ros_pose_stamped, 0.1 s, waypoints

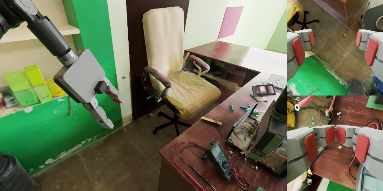R 403 -450 72, 13 -19 -97, -74 63 -23, 8. L 501 125 216, 18 -33 -93, -93 24 -27, 106. Base. Camera 73 2 607, 82 0 -58, 0 -100 0
right_pose: {position: {x: 0.4033, y: -0.4503, z: 0.0719}, orientation: {x: -0.414, y: 0.903, z: -0.117, w: 0.021}}
right_gripper: {position: 0.0082}
left_pose: {position: {x: 0.5010, y: 0.1251, z: 0.2156}, orientation: {x: 0.585, y: -0.788, z: 0.191, w: 0.027}}
left_gripper: {position: 0.1060}
base: {forward: 0.0000, left: 0.0000, turn_left: 0.000}

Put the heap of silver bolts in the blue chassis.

right_pose: {position: {x: 0.4051, y: -0.4546, z: 0.0762}, orientation: {x: -0.480, y: 0.868, z: -0.129, w: 0.024}}
right_gripper: {position: 0.0078}
left_pose: {position: {x: 0.5014, y: 0.1251, z: 0.2156}, orientation: {x: 0.589, y: -0.785, z: 0.191, w: 0.026}}
base: {forward: -0.0002, left: -0.0001, turn_left: 0.000}
